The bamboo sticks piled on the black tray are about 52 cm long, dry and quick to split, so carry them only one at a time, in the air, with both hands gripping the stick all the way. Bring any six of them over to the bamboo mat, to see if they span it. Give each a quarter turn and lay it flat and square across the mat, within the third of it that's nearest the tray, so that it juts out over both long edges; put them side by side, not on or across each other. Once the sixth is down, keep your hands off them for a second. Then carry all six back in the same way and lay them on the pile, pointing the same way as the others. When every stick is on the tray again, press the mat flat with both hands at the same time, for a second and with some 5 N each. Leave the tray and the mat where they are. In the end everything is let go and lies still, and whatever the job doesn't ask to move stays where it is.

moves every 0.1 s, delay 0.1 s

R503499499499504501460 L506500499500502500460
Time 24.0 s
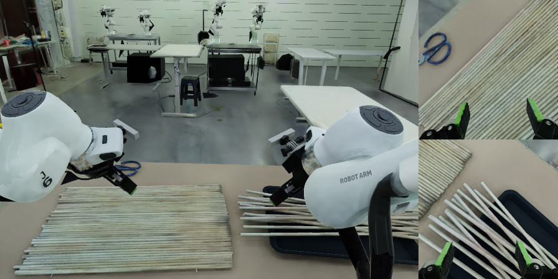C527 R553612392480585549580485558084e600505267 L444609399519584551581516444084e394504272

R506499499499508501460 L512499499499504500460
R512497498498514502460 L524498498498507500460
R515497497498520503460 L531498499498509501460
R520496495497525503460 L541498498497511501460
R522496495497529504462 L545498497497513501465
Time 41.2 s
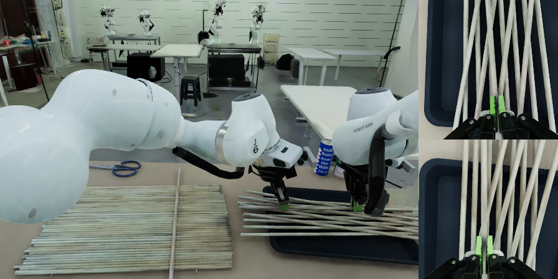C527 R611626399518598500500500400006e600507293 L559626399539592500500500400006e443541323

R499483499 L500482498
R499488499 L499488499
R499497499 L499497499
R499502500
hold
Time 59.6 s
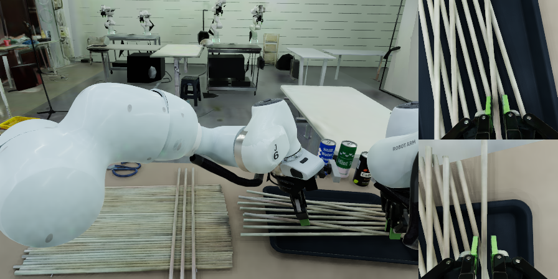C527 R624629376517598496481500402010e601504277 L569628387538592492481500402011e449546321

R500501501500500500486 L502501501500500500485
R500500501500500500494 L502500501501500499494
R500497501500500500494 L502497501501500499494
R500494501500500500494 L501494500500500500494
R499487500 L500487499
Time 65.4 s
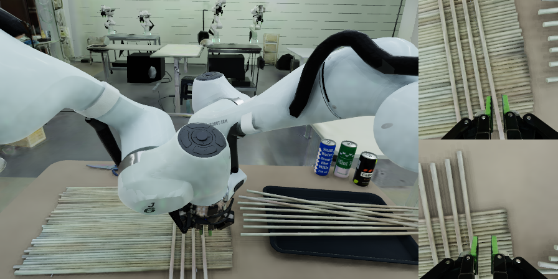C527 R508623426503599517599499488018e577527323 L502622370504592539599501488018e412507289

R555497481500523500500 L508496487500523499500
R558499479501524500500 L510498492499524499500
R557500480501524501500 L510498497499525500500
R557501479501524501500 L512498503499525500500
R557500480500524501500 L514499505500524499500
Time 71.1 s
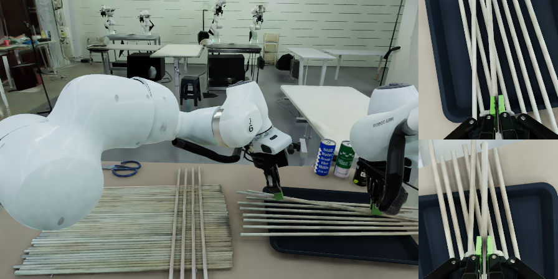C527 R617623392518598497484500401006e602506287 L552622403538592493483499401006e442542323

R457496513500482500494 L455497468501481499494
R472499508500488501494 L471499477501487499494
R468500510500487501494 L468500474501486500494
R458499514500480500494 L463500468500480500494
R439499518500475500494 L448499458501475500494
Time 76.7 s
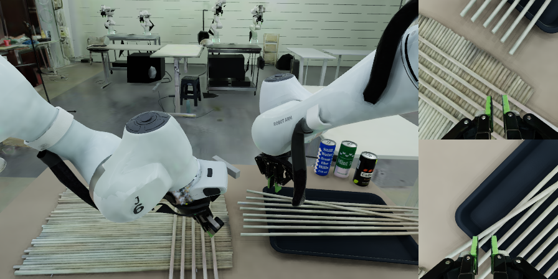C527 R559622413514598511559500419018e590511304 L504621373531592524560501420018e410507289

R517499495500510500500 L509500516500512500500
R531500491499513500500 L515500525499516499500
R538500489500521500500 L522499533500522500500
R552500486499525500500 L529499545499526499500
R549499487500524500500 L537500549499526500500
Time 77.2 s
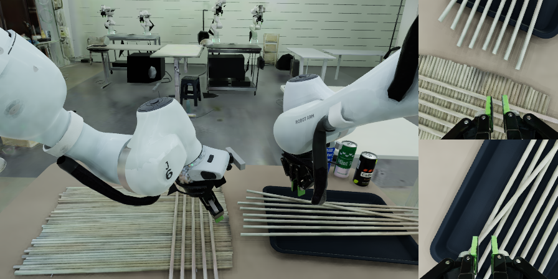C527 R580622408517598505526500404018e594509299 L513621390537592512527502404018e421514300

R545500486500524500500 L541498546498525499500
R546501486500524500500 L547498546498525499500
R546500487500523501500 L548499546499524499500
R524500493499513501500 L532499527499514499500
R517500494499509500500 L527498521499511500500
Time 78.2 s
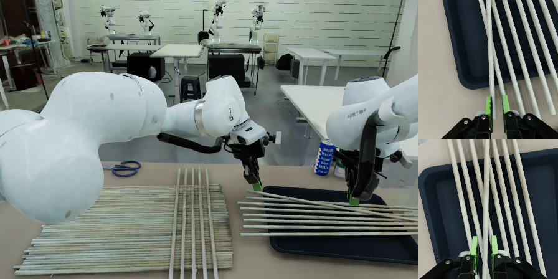C527 R608622400517598496475500403018e600507294 L543622418538592491475500403018e442548330

R503501500 L504498502
L502499502
hold
L501498500
L501498499
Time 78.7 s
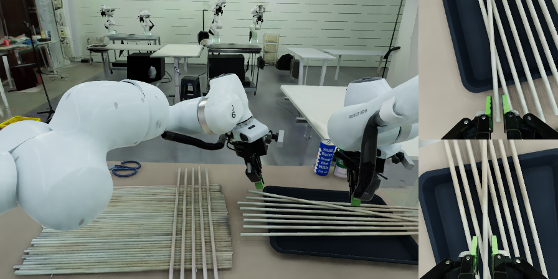C527 R609622400517598496473500404018e600507295 L544622418537592490473500404018e443552332

hold
hold
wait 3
R499508500 L500508500
R499516500 L500516500
R499518500 L501518501
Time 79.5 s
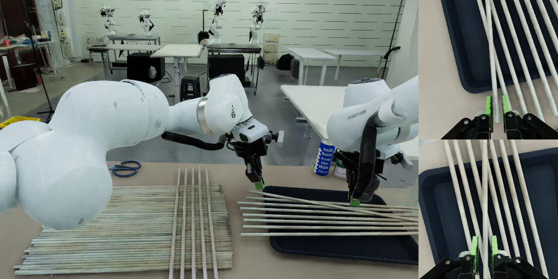C527 R609626400517598495474500404018e600508296 L543625418537592489473499404018e443553332

R500513500 L501514502
R500505499 L501506501
R501503499 L501503501
R501502500500500500483 L502502500501499499483
R501501500500500500483 L501502501501499499483
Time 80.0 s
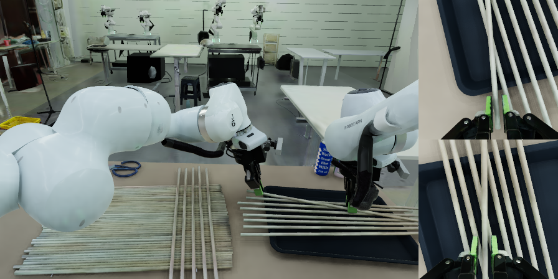C527 R609629400517598495473500404015e600508298 L544629418537592490473500404015e443553332

R500500500500500500486 L500501500500500500485
R500500500500500500494 L501499500500500500494
R500496500500500500494 L501496500500500500494
R500493499500500500494 L501494500500500500494
R500486499 L501487500
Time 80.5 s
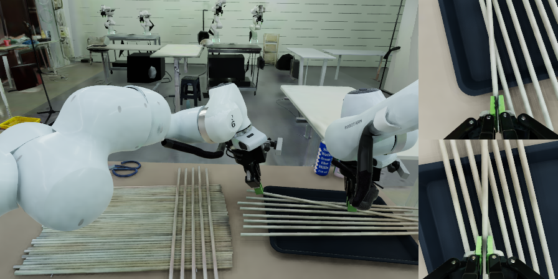C527 R609628400517598495473500404006e600508297 L544627418538592490473500404006e443553332

R500482499 L500483499
R499488499 L500489499
R498497499 L499497499
R499502500 L500503500
hold
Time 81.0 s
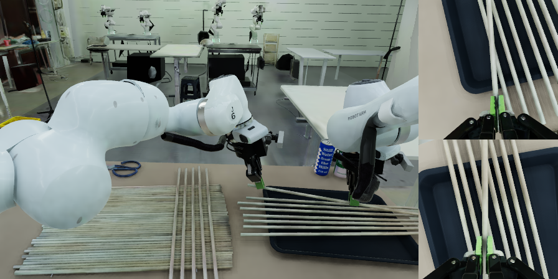C527 R609624400517598495474500404006e600508295 L544623418537592489473500404006e442551331

hold
hold
R495499501500498500494 L494500495500497500494
R490499501500495500494 L488499490500495500494
R480499502500489500494 L475498477500490499494
R474499503500486500494 L469498469500486499494
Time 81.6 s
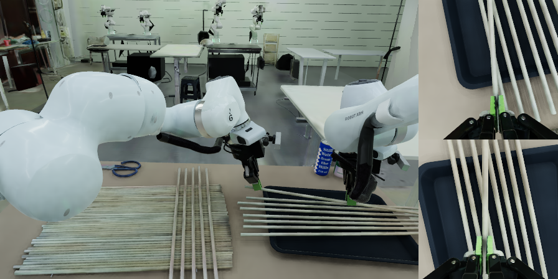C527 R603623401517598497484500401006e599508295 L537623413538592493484499401006e438540325

R465500504500481500494 L462499458501481499494
R477500502500488500494 L475499469501487500494
R474501502500487500494 L474500467501486500494
R465500504500480500494 L470501459500479499494
R451500505500475500494 L458500444501474499494
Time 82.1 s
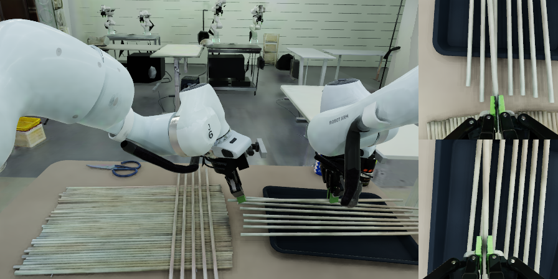C527 R590623403517598503513500401006e597508296 L523623396538592504513499401006e428520309

R450501505499475500494 L465497442502474499494
R455501507500476500494 L473498449501475500494
R454502507500475500494 L480500454501476501494
R472501503500486500494 L488499473501486500494
R473500503499486500494 L491498478501487500494
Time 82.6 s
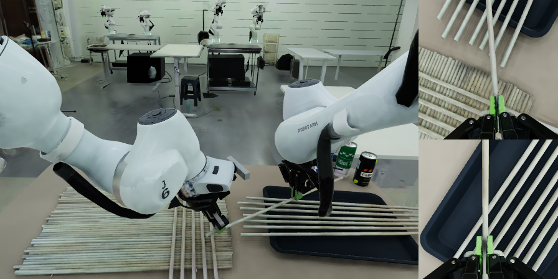C527 R566623406515598509552500415006e592509298 L509623371533592520552500414006e413508290

R483500503499490500494 L494499485500489500494
R469501503499486500494 L493499475501486501494
R481501502500490500494 L496499484501489500494
R471501503500485500494 L496499478501486500494
R481500502500489500494 L497499484501488499494
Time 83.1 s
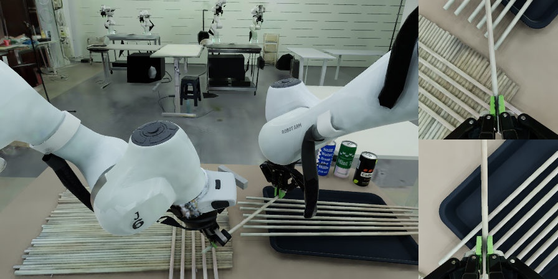C527 R553623408512598513573500432006e589510301 L507623360527592527572500431006e408506285

R470501503499486500494 L497498478501483500494
R462500505499479500494 L499499477501479500494
R471501503500486500494 L499499480501485501494
R472501503500486501494 L501499485501484501494
R465499506500479500494 L505499485500478499494
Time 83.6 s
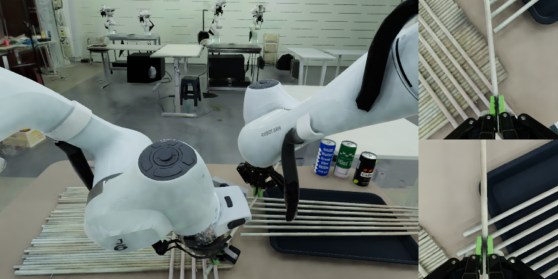C527 R539623409508598516588500453006e585513305 L507623351519592534588499453006e407505282

R451503507499475500494 L509503482501474501494
R453505507499475499494 L511505488501475501494
R462508508500479500494 L511510497500479501494
R467510506500482500494 L509512499500481501494
R476512505500486500494 L507515501500486500494
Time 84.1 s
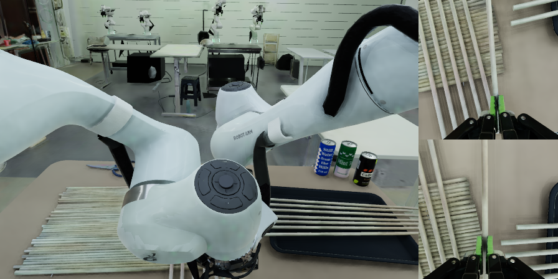C527 R514627412501599517600500497006e580518312 L512627345501592539600500497006e415507285

R482512504500490500494 L505516502501490500494
R490512503501494500494 L503516501500494500494
R494512502501497500494 L501515501500496500494
R499509502 L500511500
R500507502 L500508500
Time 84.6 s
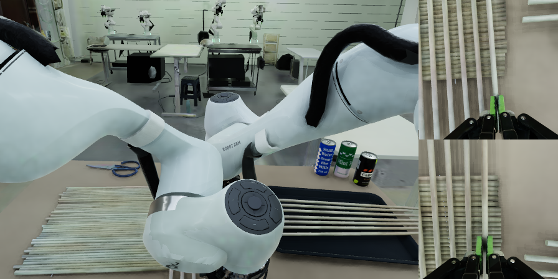C527 R510633413499599517600500505006e577521315 L514634346498592539600500506006e420509289

R501503502500500500514 L500504500500500500514
R501502501500500500511 L500503499500500500511
R501501501500500500511 L500502499500500500511
hold
hold
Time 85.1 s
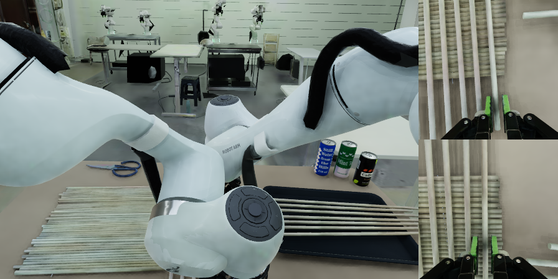C527 R510634413499599517600500505018e577521316 L514635346498592539600500505018e421510289

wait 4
R500493500 L500493500
R500486500 L500486500
R500480505 L498480509
R500480510 L497480518
R499487514 L498486524
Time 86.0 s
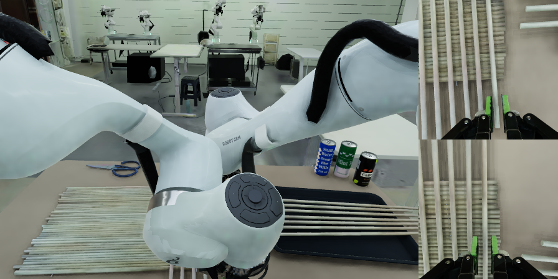C527 R510627415499598518600500505018e578520315 L513628350498592540600500506018e419509288

R499492514 L498491522
R499498507 L500497510
R500499502 L500500502
L500500498
hold
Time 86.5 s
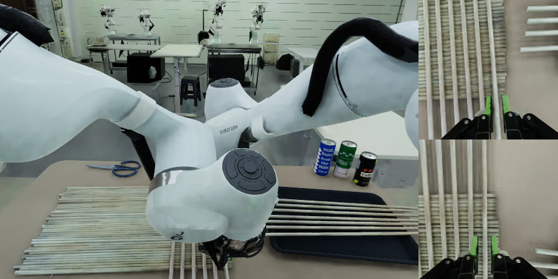C527 R510625419499598517600500505018e577522317 L513626356498592539600500505018e419509289

hold
hold
hold
hold
hold
hold
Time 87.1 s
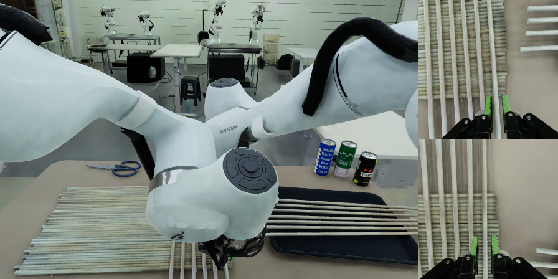C527 R510625419499599517600500505018e577522317 L513626356498592539600500506018e419509289

hold
hold
hold
hold
hold
hold
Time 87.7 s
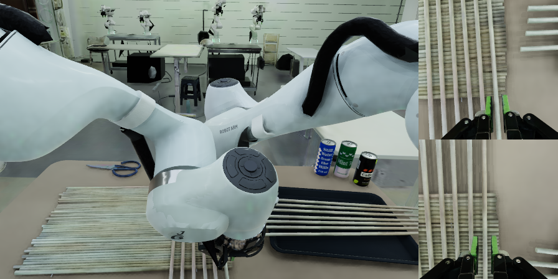C527 R510625419499599517600500505018e577522317 L513626356498592539600500506018e419509289

hold
hold
hold
hold
hold
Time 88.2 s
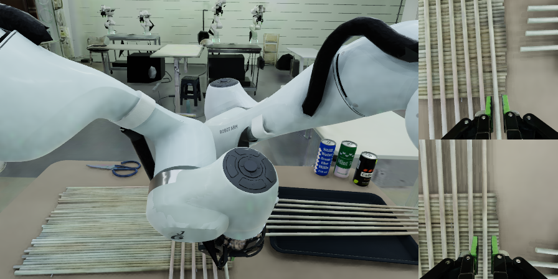C527 R510625419499599517600500505018e577522318 L513626356498592539600500506018e420509290

R500513499 L501513500
R501526499 L501526500
R500526502 L502527500
R500516504 L502517502
R500504502 L501504502
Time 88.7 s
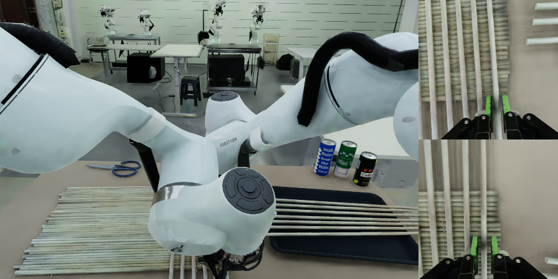C527 R510634419499599516600500505018e576524319 L513634355498592538600500506018e422511292

R500503501 L501503501
R500503502501500499483 L501503501500500500483
R500502502501500500483 L502502501501500500483
R499500502501500500486 L502501501501500500485
R500500502500500500494 L502501501500500500494
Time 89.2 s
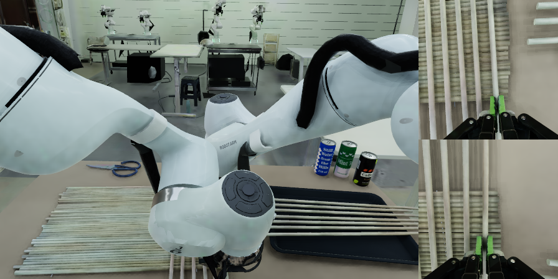C527 R510634418499599517600500506006e576524319 L513635355497592539600500506007e422511292

R500497502500500500494 L502498501500500500494
R500494501500500500494 L501494500500500500494
R499487500 L500488499
R499482499 L500482499
R499488500 L500488499
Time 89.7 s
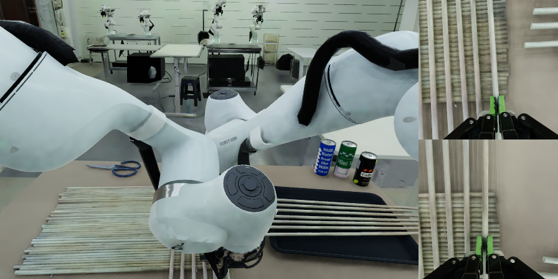C527 R510630419499598517600500506006e576523319 L513631356497592539600500506007e422510292

R500497500 L500497499
R499503500 L500503499
hold
hold
hold
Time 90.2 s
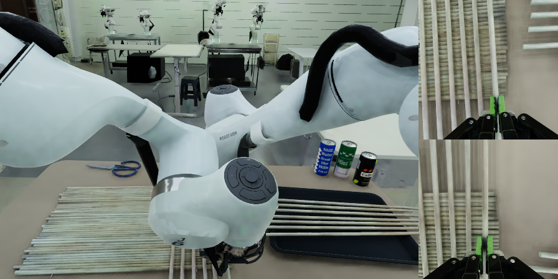C527 R510629419499599517600500505006e577522317 L513630356497592539600501506007e420509290

R507494500500504500494 L500493499500504499494
R514488499500507500494 L500486498500507499494
R528484496500512500494 L499481497500513500494
R536487494500516500494 L498483496500516500494
R548492493500522500494 L499488501499521499494
R553494494501525500494 L498492505499525500494
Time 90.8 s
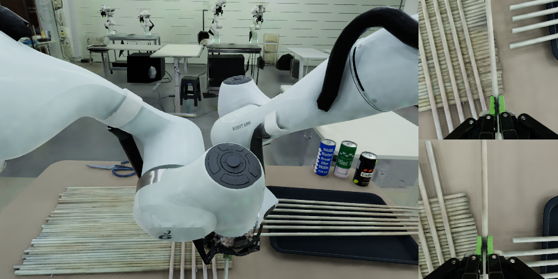C527 R526623417504599516598500479006e582517312 L513622356507592539598501480007e415507287

R557497493501525500494 L501495512499526500494
R555499492500525500494 L503497515499525500494
R555501493500525500494 L506499521499525499494
R555501493500525500494 L509500526499525499494
R556500493501525500494 L513501529499524500494
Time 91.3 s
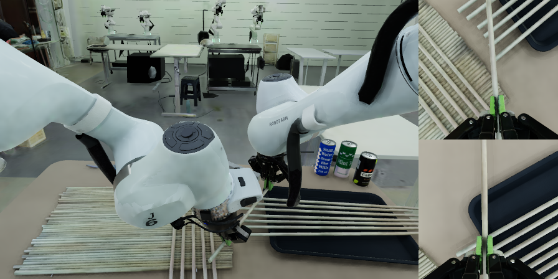C527 R559622414511599512574500432006e589512304 L516621367526592530574501433007e414508290

R533500495500514500494 L510501518499514500494
R533500495500514499494 L511501520499515500494
R543501493500521499494 L517501529500523500494
R559500493500526500494 L526500545499527500494
R559499493500525500494 L534502547498527500494
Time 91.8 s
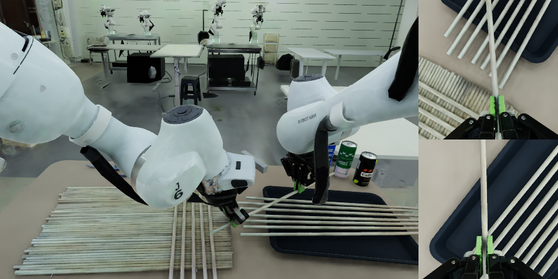C527 R583622411515599507543500409006e594510300 L525621384535592519543502410007e421515303

R555500493500525500494 L535501545498526501494
R553501493500525499494 L540502546498525500494
R553503492500524499494 L544503546498525500494
R546505494500520500494 L543506541498521500494
R537507495500517500494 L537507535499517501494
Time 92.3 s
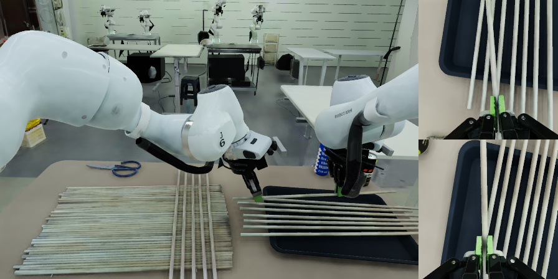C527 R607622408517598501504500400006e598509299 L543622406540592502504500400007e432532322

R525510496500512500494 L527508524500512501494
R517511498500508500494 L521508517499509501494
R509510499500505500494 L512508510499506501494
R505509499500503500494 L508507506500504500494
R501507499 L504505502
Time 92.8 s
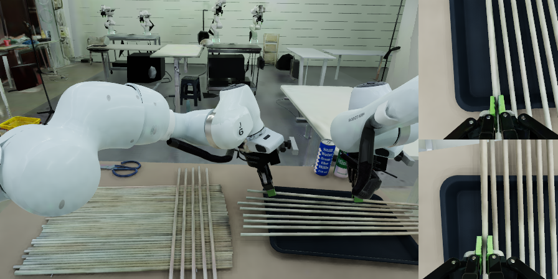C527 R616627407517598498489500401006e600510302 L552627414539592496489500401007e441552333

R500506499 L502504500
R499504499500500500514 L501502499500500500514
R499503499500500500511 L501501500500500500511
R499502499500500500511 L501500500500500500510
hold
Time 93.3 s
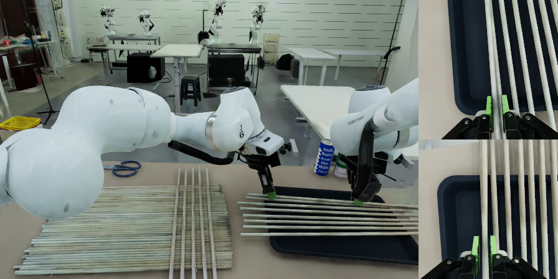C527 R616629407517598498489500401018e600510302 L553628414539592496489500401019e442553333

hold
hold
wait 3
R500493500 L500493500
R500486500 L500486500
R494482500500497500500 L493482494500497500500
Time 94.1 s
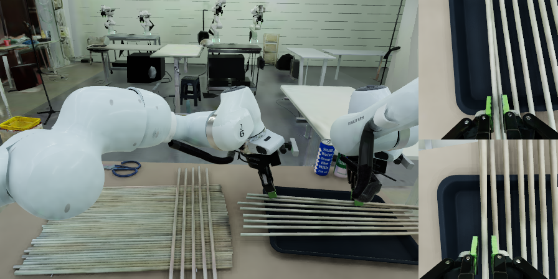C527 R616625407517599499490500400018e600510301 L553625414539592496490500401017e439548331

R488483500499495500500 L486483488500494501500
R475488502499490500500 L474489476500490500500
R468490503499485500500 L467492470500486500500
R455494504500481500500 L458498460501481500500
R473498502500488500500 L471499472501487500500
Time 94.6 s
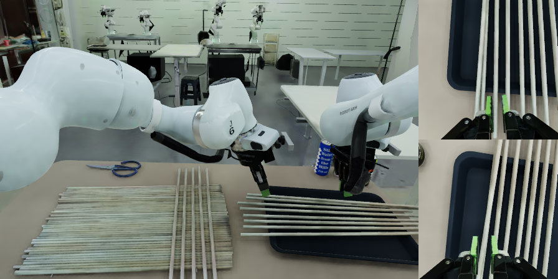C527 R599620409517599502514500401018e598509299 L539619401538592505513500401017e431529319

R469499503500487500500 L469500468501485499500
R459499505500479500500 L465501464499477499500
R438500507500475500500 L456501450501474500500
R440501507500475499500 L463498451501475500500
R448500509500475500500 L468501460501475500500
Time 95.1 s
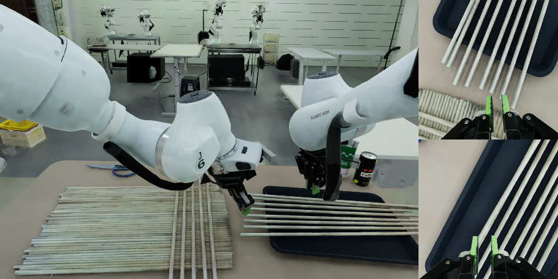C527 R573620412515598509553500415018e593510300 L522619380534592519552499415017e420513300

R445499508500475500500 L472502466501474501500
R442499507500475500500 L475500466502474501500
R442501508500475500500 L479499471501474500500
R444501508500476500500 L481500474501473500500
R444500508499476500500 L484500479501474501500
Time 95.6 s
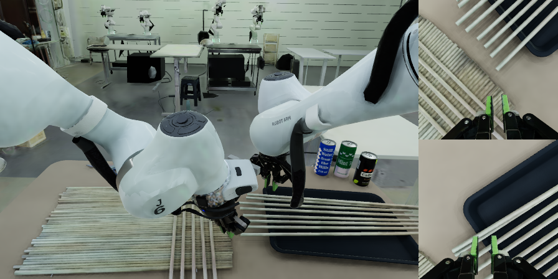C527 R542620415509598515586500449018e585513305 L512620364520592533586499448017e413507288

R443499508499475500500 L487499484501474501500
R443500507499475500500 L489501490501474500500
R443502507500475500500 L490503494501474500500
R450506506500479500500 L493507499500478501500
R457509507500482500500 L495512501500482501500
